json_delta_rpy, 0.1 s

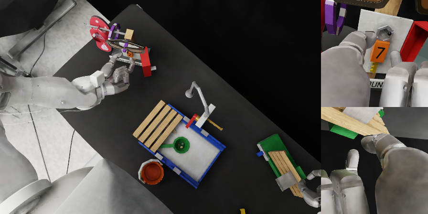R 535 -359 196, 10 26 -96, -94 34 0, 14, tips -39 -87 192, -35 -106 191, -19 -80 96, 0 -82 92, 20 -87 81. L 453 390 124, 92 33 22, 40 -77 -50, 31, tips -44 80 196, -41 118 197, -17 78 100, 1 80 93, 21 83 84. Camera 261 25 998, 15 14 -98, 68 -73 0

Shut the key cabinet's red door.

{"right": {"grip": 0.18}, "left": {"position": {"x": -1.0, "y": -1.3, "z": 0.9}, "grip": 0.35}}
